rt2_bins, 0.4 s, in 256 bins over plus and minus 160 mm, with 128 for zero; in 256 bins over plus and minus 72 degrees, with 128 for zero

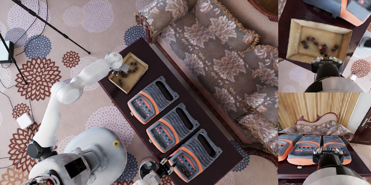R 594 -282 154, 85 2 -52, 6 -100 6, 39. L 613 419 20, 0 1 -100, -87 -49 0, 21. Camera 500 -24 1447, 11 16 -98, 84 -55 0

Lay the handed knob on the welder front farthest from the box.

0 120 216 134 116 109 146 155 127 116 169 127 128 129 231
